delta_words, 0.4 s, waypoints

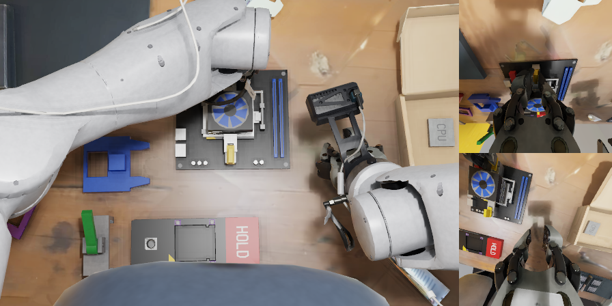R 161 909 157, -14 86 48, 96 0 29, 24. L 0 980 295, 0 99 13, 100 1 -3, 7. Camera 1036, 0 99 16, 100 0 0

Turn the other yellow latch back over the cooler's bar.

R open 1 L right 3 near 1 ccw 3 open 17
